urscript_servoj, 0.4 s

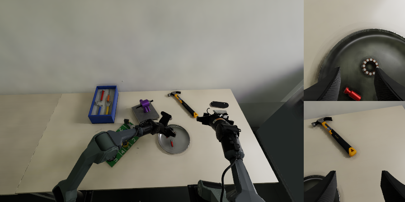R joints -10 60 -45 0 30 0, 303 -367 267, 75 -15 -64, -20 -98 -1, 56. L joints -53 138 -102 -5 22 -10, 354 -177 55, 35 -50 -79, -66 -73 17, 42. Camera -111 -55 895, 64 -2 -77, -4 -100 0
servoj([-0.1796, 1.0502, -0.7777, 0.0018, 0.5295, 0.0000]) # right
rq_move(112) # right
servoj([-0.9184, 2.4154, -1.7838, -0.0838, 0.3896, -0.1773]) # left
rq_move(149) # left

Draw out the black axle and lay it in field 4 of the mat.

servoj([-0.8682, 2.3114, -1.5361, -0.2133, 0.0882, -0.3373]) # left
rq_move(148) # left
